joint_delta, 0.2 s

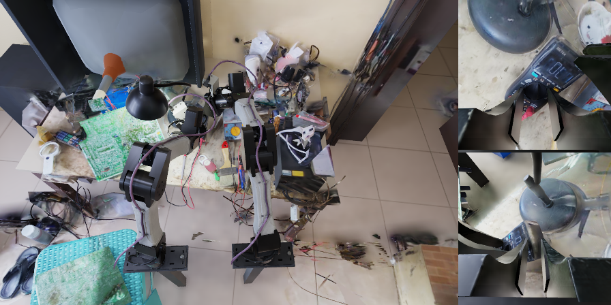R joints 8 136 116 -23 -54 -28, 554 21 113, 32 85 -41, 90 -41 -16, 18. L joints -18 110 66 6 -20 -43, 491 52 69, 82 8 -57, 36 -85 39, 35. Camera -181 -40 948, 53 -4 -85, -4 -100 2

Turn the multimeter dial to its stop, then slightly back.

R500500500500500500499 L496504513460474357497
